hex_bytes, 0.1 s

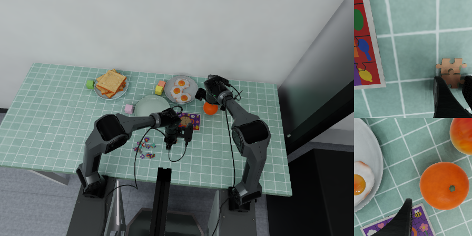R 180 878 543, 12 97 22, 88 0 -48, 99. L -8 964 387, 0 100 1, -19 1 -98, 24. Camera 979, 2 89 46, 100 -2 0

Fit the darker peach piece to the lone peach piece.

800800800800800800000800800800800800800B7B
